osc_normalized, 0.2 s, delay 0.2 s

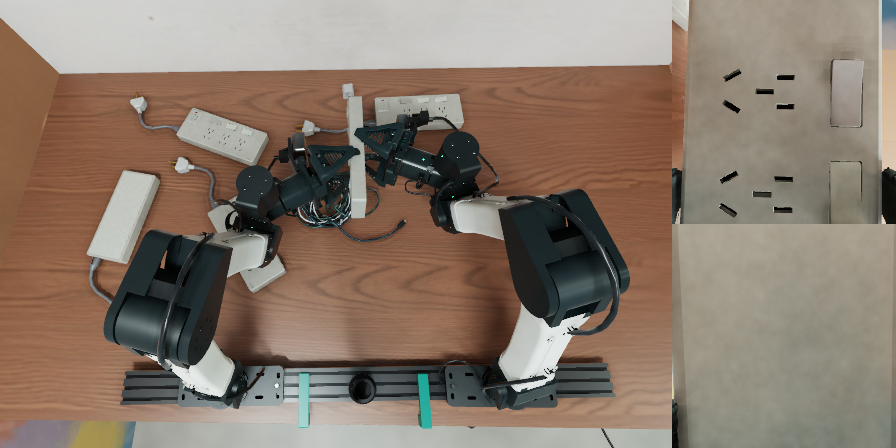R 430 0 187, 40 92 -1, -1 -1 -100, 86. L 392 25 187, 48 -88 -2, 2 -1 100, 92. Camera 75 31 788, 32 3 -95, 0 -100 -3

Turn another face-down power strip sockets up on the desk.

[0.000, 0.000, 0.000, 0.000, 0.000, 0.000, -0.60, -0.003, -0.003, 0.000, 0.000, 0.000, -0.005, -1.00]
